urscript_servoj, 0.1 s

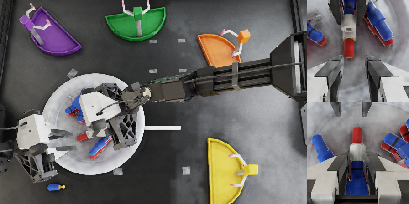R joints -6 36 1 58 19 -77, -7 142 39, -23 67 -71, 94 35 2, 18. L joints -35 -4 72 99 35 -147, -36 198 44, 24 -66 -71, -94 -35 0, 26. Camera -160 2 802, 28 0 -96, 0 -100 0
servoj([-0.0965, 0.6294, 0.0174, 1.0178, 0.3388, -1.3380]) # right
rq_move(182) # right
servoj([-0.6127, -0.0738, 1.2533, 1.7201, 0.6111, -2.5573]) # left
rq_move(154) # left

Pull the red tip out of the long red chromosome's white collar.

servoj([-0.0933, 0.6550, 0.0266, 1.0142, 0.3406, -1.3402]) # right
rq_move(255) # right
servoj([-0.5597, -0.0661, 1.2536, 1.8007, 0.5962, -2.5880]) # left
rq_move(151) # left
